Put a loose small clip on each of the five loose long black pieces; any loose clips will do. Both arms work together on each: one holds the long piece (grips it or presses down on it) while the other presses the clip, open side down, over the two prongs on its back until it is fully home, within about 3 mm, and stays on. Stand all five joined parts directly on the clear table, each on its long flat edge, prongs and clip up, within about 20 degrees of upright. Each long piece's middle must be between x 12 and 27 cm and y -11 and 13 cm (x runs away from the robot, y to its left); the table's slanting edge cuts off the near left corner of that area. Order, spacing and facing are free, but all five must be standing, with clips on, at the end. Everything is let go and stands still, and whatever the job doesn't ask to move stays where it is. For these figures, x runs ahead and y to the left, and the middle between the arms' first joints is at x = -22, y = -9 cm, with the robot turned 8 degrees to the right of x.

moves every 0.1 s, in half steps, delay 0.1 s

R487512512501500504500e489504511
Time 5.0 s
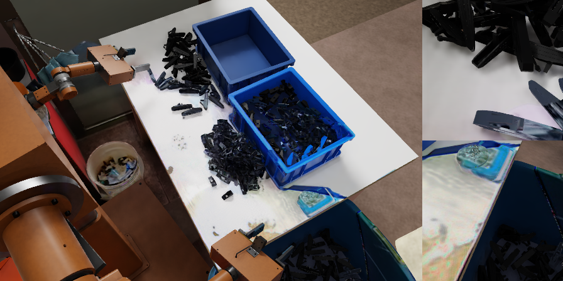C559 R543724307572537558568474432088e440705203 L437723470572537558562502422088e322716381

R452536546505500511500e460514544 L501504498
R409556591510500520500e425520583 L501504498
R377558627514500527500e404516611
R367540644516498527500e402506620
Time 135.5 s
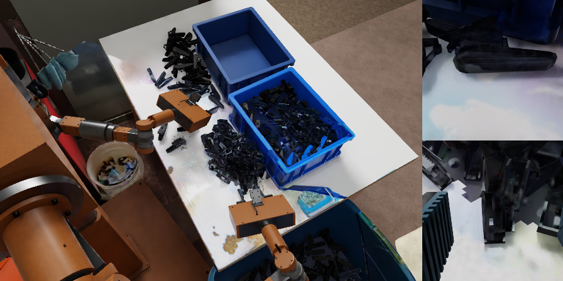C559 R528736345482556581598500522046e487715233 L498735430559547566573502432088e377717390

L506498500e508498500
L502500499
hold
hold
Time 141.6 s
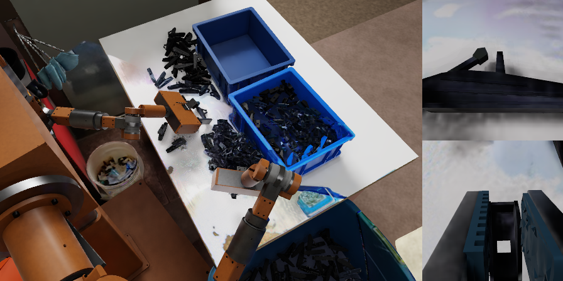C559 R516732342486597518598516488013e507706270 L494744423567561542552502414080e368718399

R486502493466512503500 L502500499500500500509
R488502493466510503500
R491502496474508503500 L498490499
R491502498482506503500 L497476497
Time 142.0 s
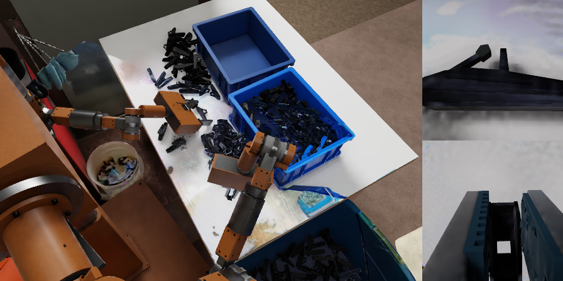C559 R514732341484599495596514476013e509702281 L493743424567561542552502415088e368718399

R493504496484504502500 L497470497
R493504496484504502500 L497472497
R496502499490504501500 L499482496
R493506496482506501500 L495484495491500513500
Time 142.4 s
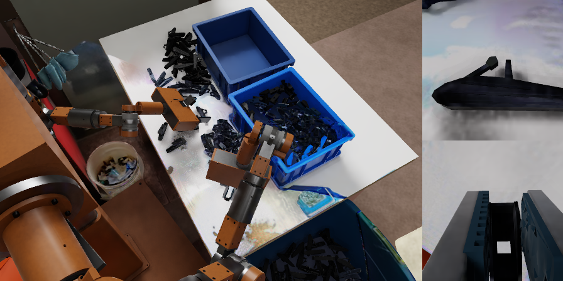C559 R512733340483597486595513472013e509700286 L492739423567561543553502415088e370718399

R489510491470510504500 L490480494484500525500
R491506496480506503500 L501476496489502513500
R491508496480506501500 L499484496490502515500
R487512491469510502500 L492488494484500525500
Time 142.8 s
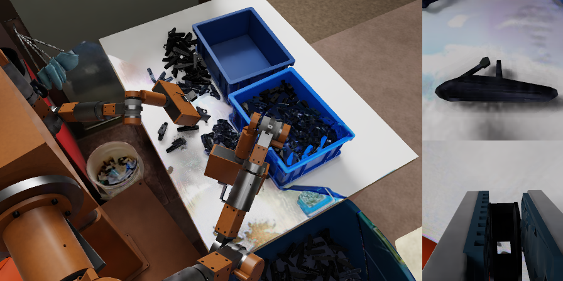C559 R510735338479594471593510465013e508698291 L490736422558573536552501415088e378716399

R485514492466512505500 L495480495482500526500
R488514493468510505500 L496480493482500526500
R490514494474508503500 L499488498490500515500
R491514496480506501500 L504492501
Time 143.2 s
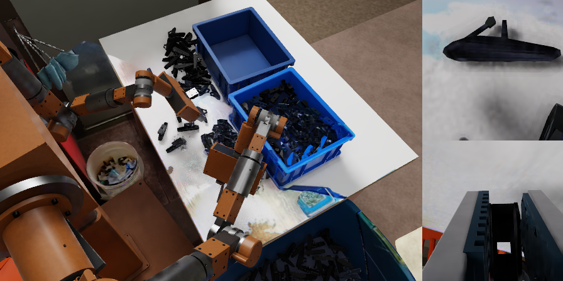C559 R508738336474583451590502456013e507694299 L489733421543587526552500414088e389711399

R493514498486504502500
R496514499492504502500
R498514499
R498514499
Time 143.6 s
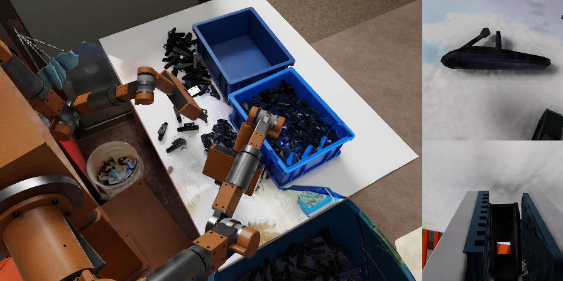C559 R507741336471579446588500453013e506692302 L489733420543587526552500414088e391710399

R499510498
R499508498
R500504500500498500516
R500502500500498500516
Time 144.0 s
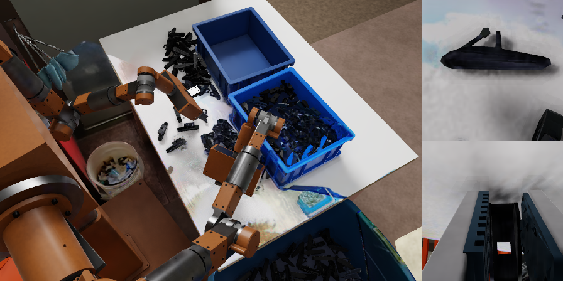C559 R507742336472579446588500453016e506692302 L489733420543587526552500414088e391710399

R500500500500500500510
hold
R500496500
R501492502
R501490502
R501490502
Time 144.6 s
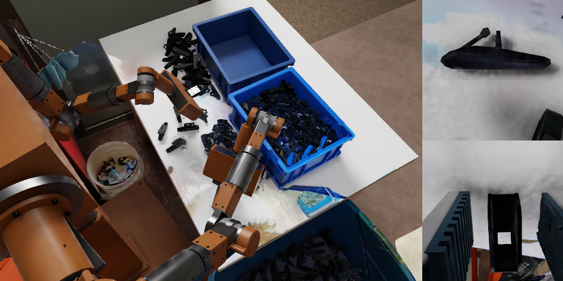C559 R507742336472579446589500454028e506692302 L489733420543587526552500414088e391710399

R501490502
R502492501
R503492503
R501490504
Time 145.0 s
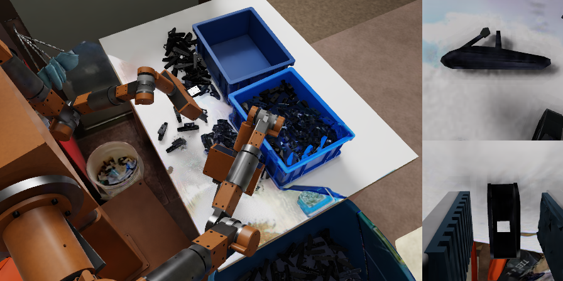C559 R507740336472579445589499454028e506692303 L489733420543587526552500414088e391710399

R501490502
R501490502
R501490504
R501492504
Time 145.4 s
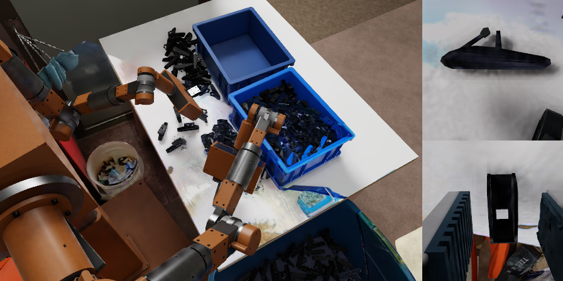C559 R507739336472579445589499454028e506691303 L489733420543587526552500414088e391710399

R501496502
hold
hold
hold
R499500496507500496516 L504512501
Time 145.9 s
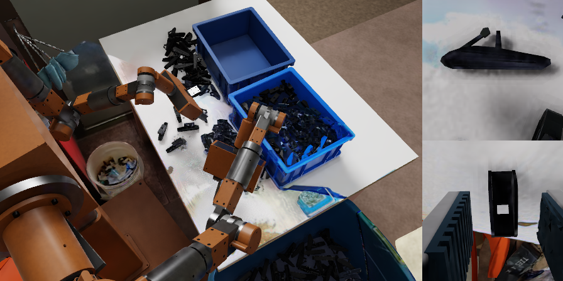C559 R507738337472579445589499454028e506692302 L489733420543587526552500414088e391711400

R500500492516500489516 L507522504
R499502490520500488508 L506528507502502499500
R498504492515500494500 L504522505
R498502494518500491500 L504522505
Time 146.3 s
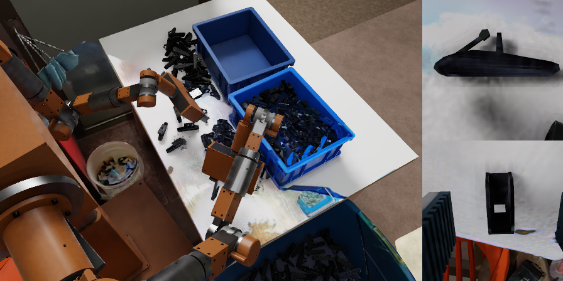C559 R507737336478587455589499454044e505696296 L490738422543587526551501414088e390711400

R498500494525500485500 L508524506
R498502492520500488500 L505518505
R498502492522500490500 L505514503
R496500493531500485500 L505516503
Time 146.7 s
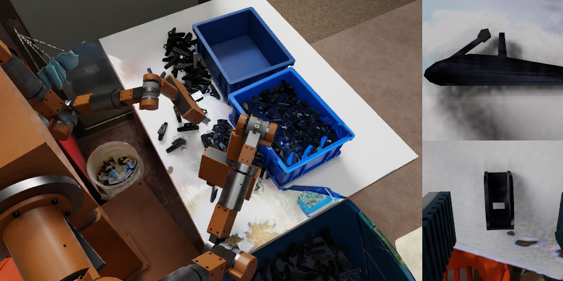C559 R507737336486595471589499453044e503702288 L492741422543586526550501414088e389711401

R495500489533500483500 L505516505
R495500489533500483500 L505512503
R495500489533500483500 L503508503
R495498489533500483500 L503508503
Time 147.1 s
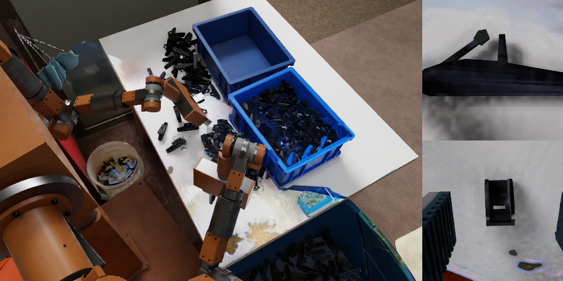C559 R506737334497600493588499453044e500708276 L493744423543587526550501414088e389711401

R497498488533500483500 L502506501
R496500486533500483500
R496500486532500481500 L500500500499500498472
R494500487531500483500 L500498500499500498472
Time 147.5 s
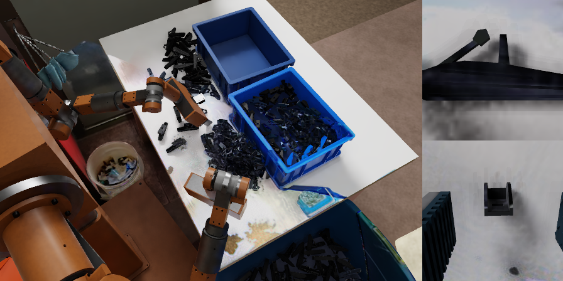C559 R506736333512597522588499453044e493714257 L493745423543586526550501414080e389711401

R494500485531500483500 L501498502500500500481
R494500485533500483500 L500500500500500500486
R491500484531500483500 L500500500500500500486
R491502482531500483500 L500500500500500500486
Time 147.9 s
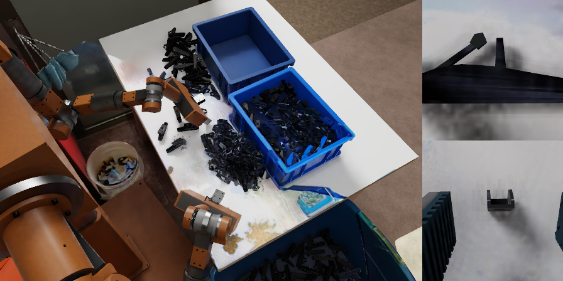C559 R505735332523588542588500453044e485716237 L493745423543586526550501414075e389711401

R492502486527500484500 L499488498
R491504484522500488500 L499478498
R492504488520500490500 L499474498
R497504488514500492500 L499478498
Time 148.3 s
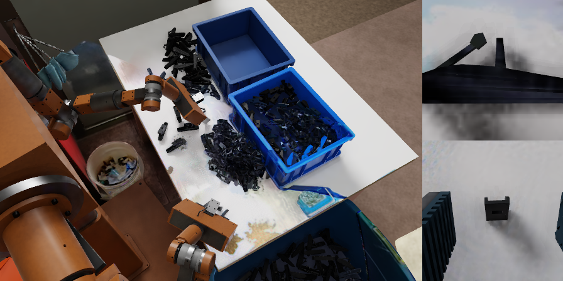C559 R505734330533572561588500452044e475713214 L492742423542587526551501414075e389711401

R495504491511500493500 L499480498
R496502495511500495500 L499480498
R494504493509500495500 L500482500
R496504493507500496500 L500484500
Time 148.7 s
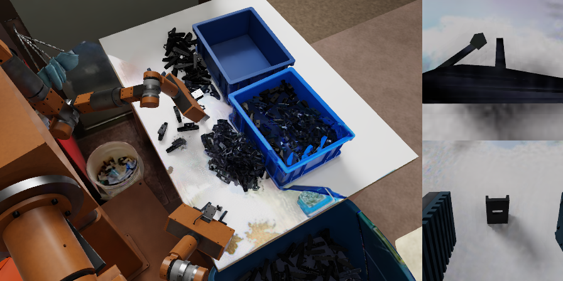C559 R504734329537565567588499452044e471709205 L492738423542587526551501414075e390711401

R496502495507500496500 L500486500
R499502496505500496500 L499488498
R497502497 L499490498
R499502498 L500490500
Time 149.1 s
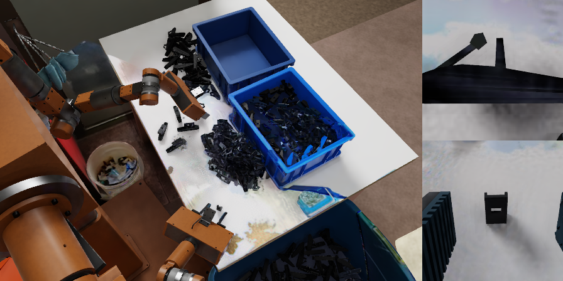C559 R504734328538561569588500452044e469707201 L491736423542587526551501414075e391710401

L500490500
L500490500
L500490500
L500490500
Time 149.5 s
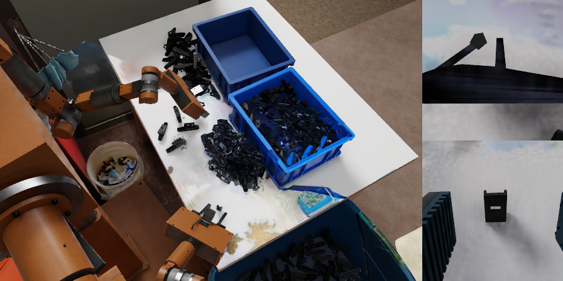C559 R504734328538561569588499452044e469707200 L491734423542587526551501414075e392710401

L499490498
L499490498
L502490499
L500490500
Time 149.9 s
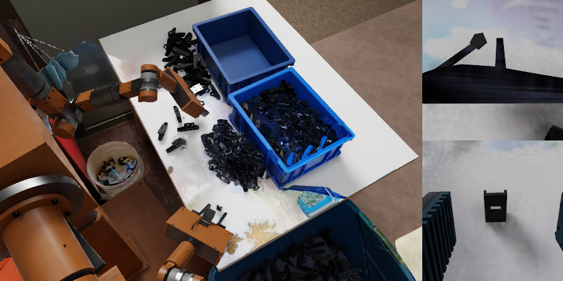C559 R504734328538561569588499452044e469707200 L491732423542587526551501414075e393709401

L500490500
L500494500
hold
hold
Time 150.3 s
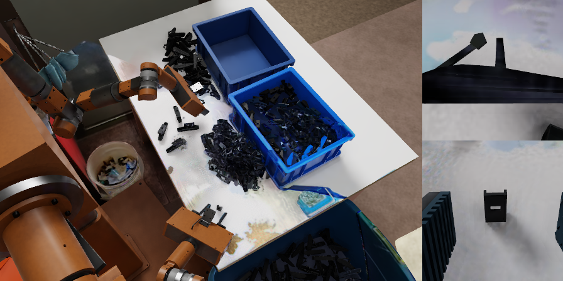C559 R504734328538561569588499452044e469707200 L491731423543587526551501414075e394709401

hold
hold
R500508508500498500483
R502518516500498500483
R503522518500498500491 L500498500
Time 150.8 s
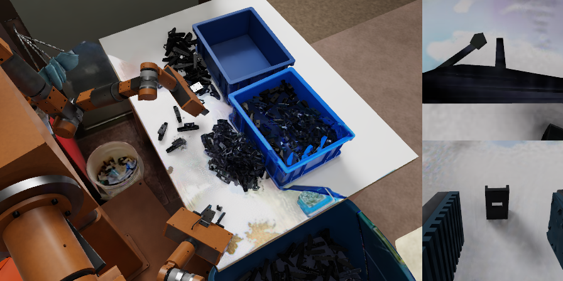C559 R504737329537562569588500453030e469707201 L491731423543587526551501414075e394709401

R502516514
R503516512
R506520513
R505520511
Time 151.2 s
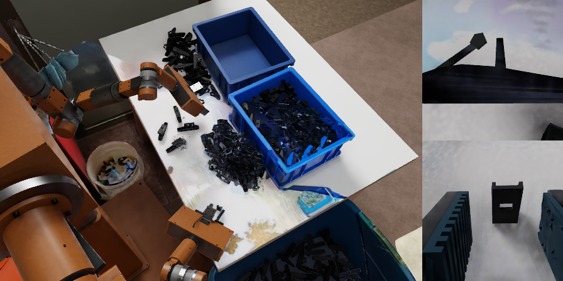C559 R504740331537562570588500453029e469708203 L491731423543587526551501414075e394709401

R505516509
R504510507
R504508505
R501506504 L494498491506506492490
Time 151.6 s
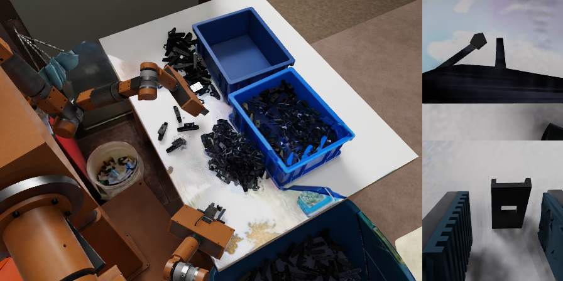C559 R505743333537562570588500453029e468709204 L491731423543587526551501414075e392710401

L487496481514510482490
L484502478514510482490
R500500500500500500479 L482502478512510484490
R500500500500498500479 L482496478514510482490
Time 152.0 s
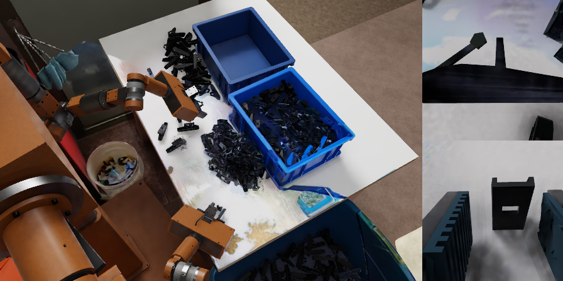C559 R505743333537562569588500453025e468709205 L490728419555578530545503411075e384714401

R500500500500498500488 L482498480512510482490
L482500478512510484490
L482498478514510482490e432518477
L484498478512510482490e431516469
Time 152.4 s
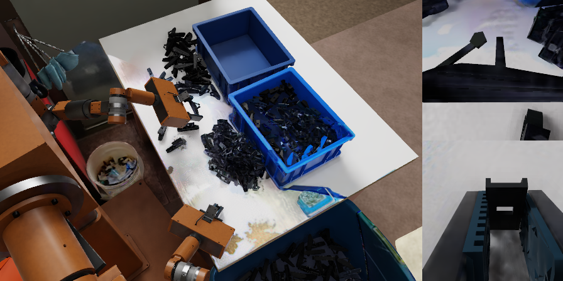C559 R505743334536562570589500454013e469709205 L487726415568566533539506408075e371718401

R500498500500500500504 L482502478512510484490
L482498478514510484490
L482500478514510484490
R500488500 L484502478512510484490e431504469
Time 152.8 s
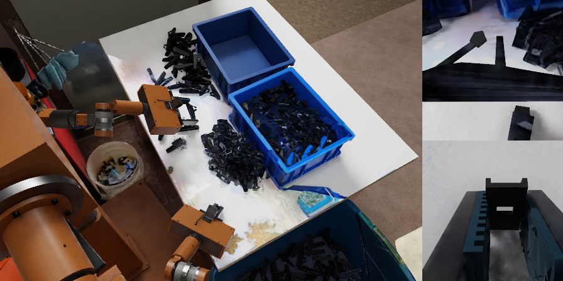C559 R505743334536562570589500454013e469709205 L484725411578553534533511406075e356720397

R501476498 L482500480512510484490e433502460
R501472496 L482502478512508484490
R501482498 L486504487508504490490
R501482498 L489504491504504493490
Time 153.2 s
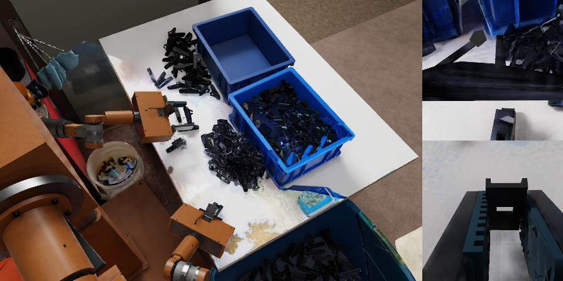C559 R505739333536562570589500454013e470709205 L481725405586539532528516405075e343720392

R499476498 L493498489506506492490
R500474500 L491500490506506492490e470496473
R500478500 L492502492506504492490e470496467
R499480498 L492504492504502493490
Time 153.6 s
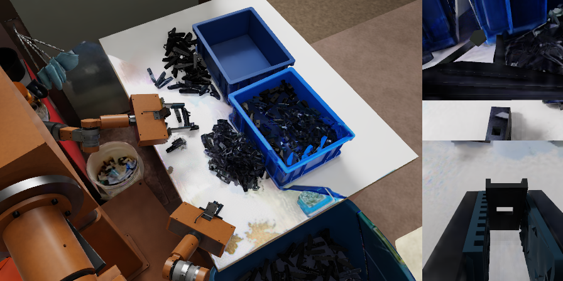C559 R505735333536562570589500454013e470709205 L480724404590532531525520405075e337720390

R499482498 L494500491505504495490
R500484500 L492500494505504495490
R500484500 L495500495503502495490
R500486500 L495502495503502497490
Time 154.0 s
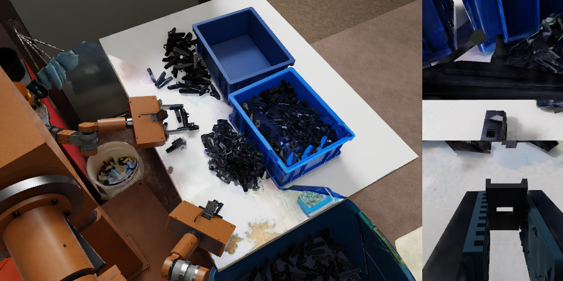C559 R505732332536562570589500454013e471710206 L479723403592526529524521405075e334719388

R500488500 L496500493503502495490
R500488500 L495500495503502495490e487496483
R500488500 L495502497
R500490500 L497502497501502498490
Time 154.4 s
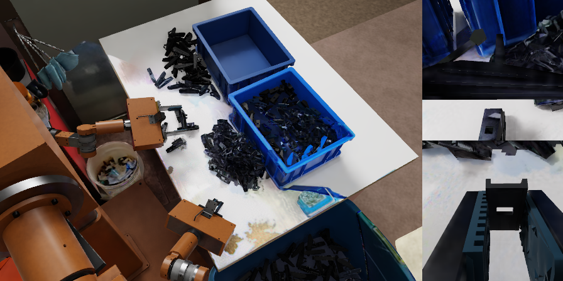C559 R505729332536562570589500454013e471710207 L478723402593523528523523405075e331719386

R500490500 L496498495503502495490
R500490500 L496500495503502495490
R500490500 L496502495
R499490498 L495502497501502498490
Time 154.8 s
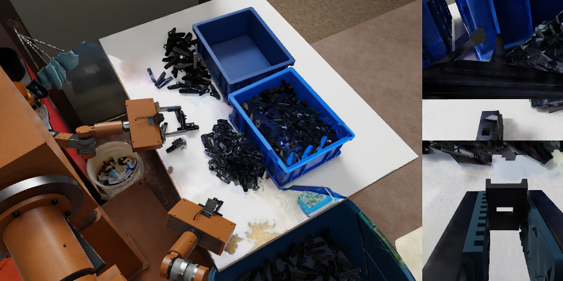C559 R505728332536562570589500454013e472710208 L477722401594520527522524406075e329718384

R499490498 L497500497503502495490
R500488500 L497500497503502497490
R500488500 L496500495501502498490
R500492500
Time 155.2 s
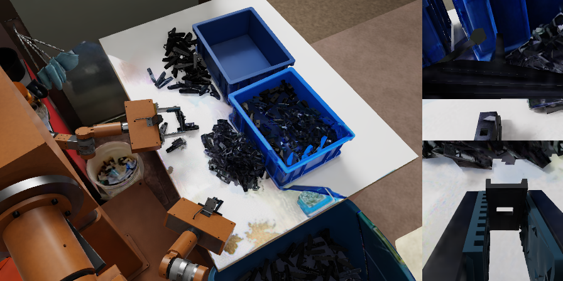C559 R504725332536562570589500454013e472711208 L477722400595516526521526406075e328718382

Re491504506
hold
hold
hold
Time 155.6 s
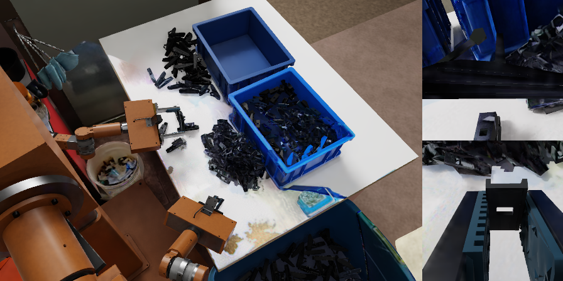C559 R505724333536561570589500454013e471711209 L477722400595516526521526406075e327718382

hold
R501502502501502502500e498502507
R502502506502506508500e499506513
R503502510505512517500e502510522
R504502515507518525500e502512531
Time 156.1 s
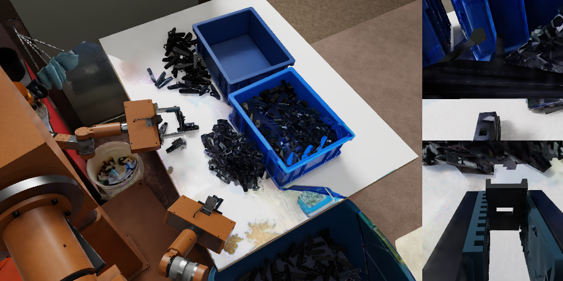C559 R504725333535563570587506450013e471712212 L477722400595516526521526406075e327718382

R506504521510524530500e502516539
R505502526511526534500e504516545
R502502529511528541500e506518552
R501498533514532544500e506518559
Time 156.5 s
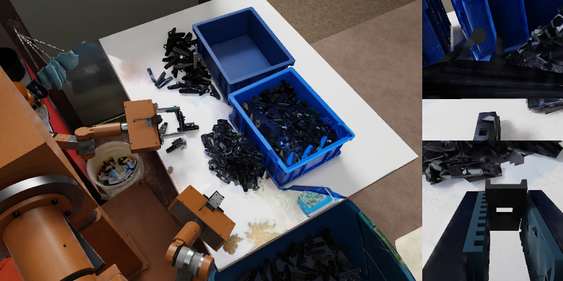C559 R505726338531567568570532436013e472715220 L477722400595516526521526406075e327718382

R498496538513534548500e507516562
R494494539512534551500e508514568
R493490541514536550500e506512567
R488488541512534551500e505510565
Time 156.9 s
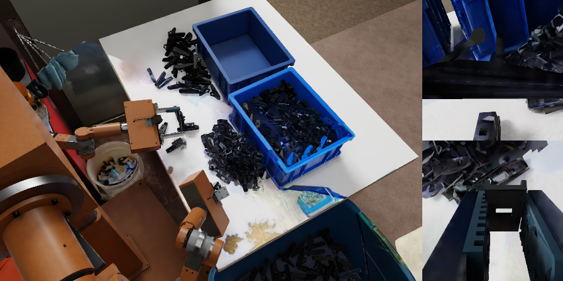C559 R504725345523571567535558426013e473718233 L477722400595516526521526406075e327718382

R484486540509532549500e506508567
R482482540509532547500e508504566
R479482537506528546500e507502562
R480482534505524542500e506500559
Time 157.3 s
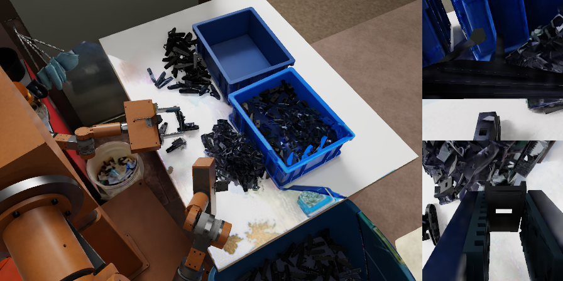C559 R500722353512574567494568427013e474719246 L477722400595516526521526406075e327718382

R482480532504522536500e504498553
R482482526503520532500e504498545
R485484521503516526500e503498534
R488488516501510518500e503498526
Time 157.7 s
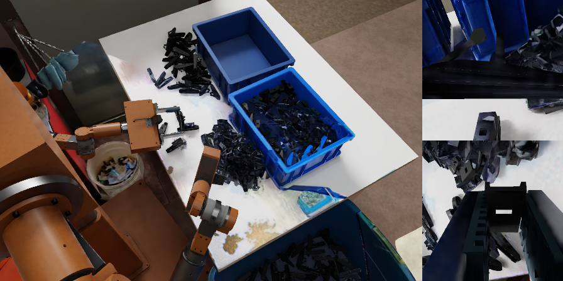C559 R496719358504574567467564431013e475719255 L477722400595516526521526406075e327718382

R492492510501506510500e501498518
R497498505e500500508
hold
hold
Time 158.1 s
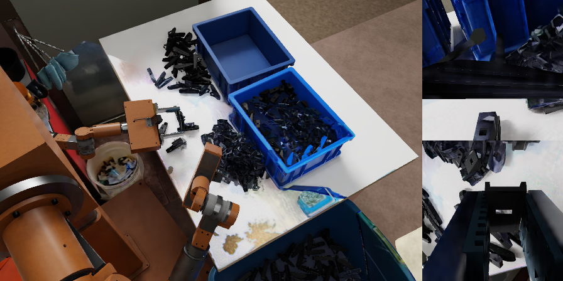C559 R495718359502574567463563432013e476719258 L477722400595516526521526406075e327718382

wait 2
R499500504499500504500e504498507
R500504516500506515500e507498517
R501508533500514529500e508496529
R497510549499520544500e510492543
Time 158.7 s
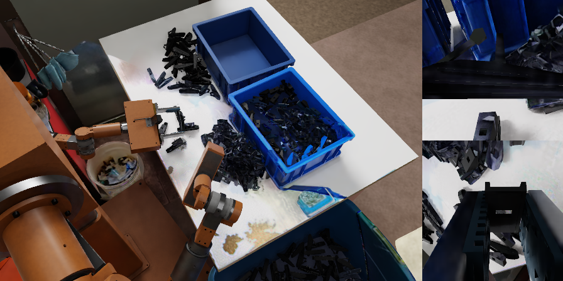C559 R495720362497575566452557433013e477718261 L477722400595516526521526406075e327718382

R494506562498524554500e511490555
R490502571496526563500e513486563
R484496579496526568500e514482567
R480492580492526571500e513480569
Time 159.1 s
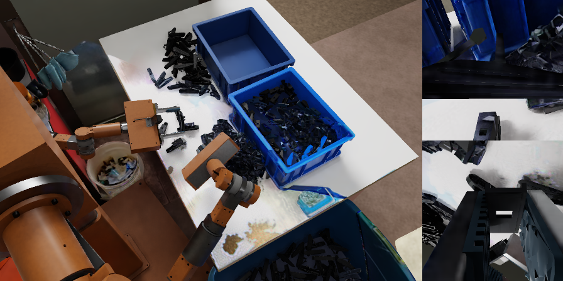C559 R493721375479571567424530443013e479716271 L477722400595516526521526406075e327718382

R476484579489526573500e511476570
R471478576486522572500e510474568
R469474570485518566500e510474561
R471474560485516558500e508476554
